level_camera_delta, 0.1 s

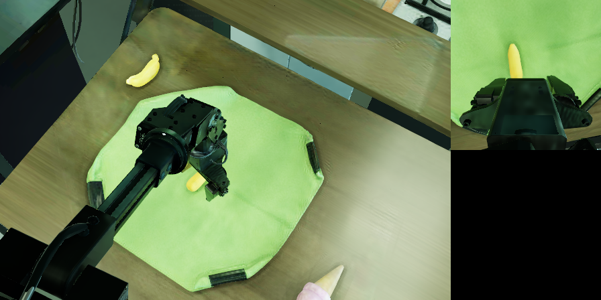R -33 703 289, -1 100 -4, 67 -2 -74, 51. Camera 756, 0 91 42, 100 0 0

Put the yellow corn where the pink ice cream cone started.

R496501511503497500499
